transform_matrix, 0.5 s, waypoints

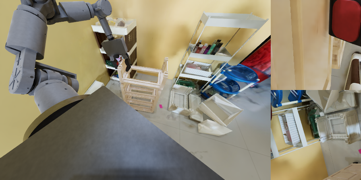R 264 -502 857, 80 1 -60, -60 2 -80, 106. L 559 543 578, 12 -23 -97, -39 88 -26, 3. Base. Head 40 52. Camera 121 39 1114, 47 40 -79, 64 -77 -1
right matrix: -0.006 -0.600 0.800 0.264 -1.000 0.025 0.012 -0.502 -0.027 -0.800 -0.600 0.857; gripper: 0.106
left matrix: -0.913 -0.391 0.119 0.559 -0.408 0.883 -0.233 0.543 -0.014 -0.261 -0.965 0.578; gripper: 0.003
base: 0.000 0.000 0.000
head: 0.700 0.909

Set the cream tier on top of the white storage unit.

right matrix: -0.006 -0.599 0.801 0.264 -1.000 0.025 0.012 -0.503 -0.027 -0.800 -0.599 0.857
left matrix: -0.899 -0.423 0.115 0.554 -0.438 0.867 -0.239 0.545 0.002 -0.265 -0.964 0.560; gripper: 0.000
base: 0.000 0.000 0.001
head: 0.698 0.908
